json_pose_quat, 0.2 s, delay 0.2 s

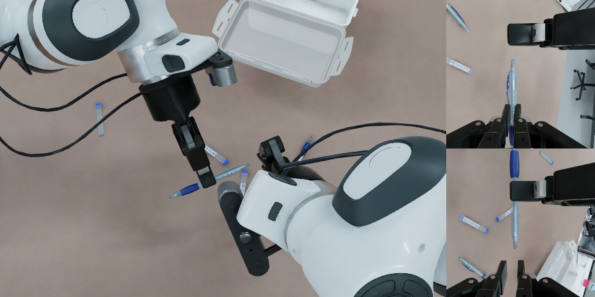R 280 -79 168, 68 19 -71, 62 36 70, 17. L 256 16 158, -62 -35 -70, -69 -18 70, 8. Camera 0 -3 799, 43 -1 -90, 0 -100 1
{"right": {"position": [0.280, -0.079, 0.168], "rotation": [0.258, 0.489, 0.783, 0.285], "gripper": 0.017}, "left": {"position": [0.256, 0.016, 0.158], "rotation": [0.351, 0.750, -0.537, -0.161], "gripper": 0.008}}

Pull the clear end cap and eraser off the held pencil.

{"right": {"position": [0.283, -0.073, 0.172], "rotation": [0.264, 0.495, 0.779, 0.280]}, "left": {"gripper": 0.000}}
